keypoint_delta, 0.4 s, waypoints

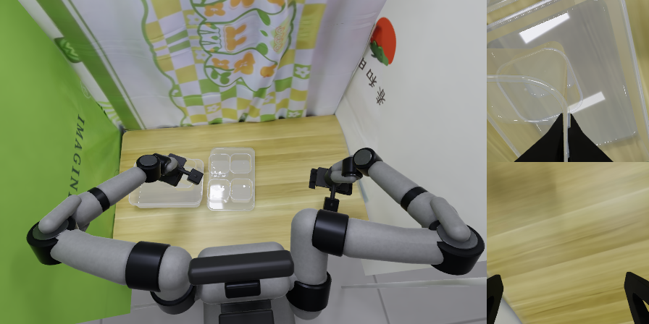R 274 962 327, 0 100 0, -98 0 20, 89. L -256 987 376, 0 100 -1, -35 -1 -94, 2. Camera 1126, -1 91 41, 100 2 0

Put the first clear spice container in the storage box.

R500500500 L385513492507501505492500499
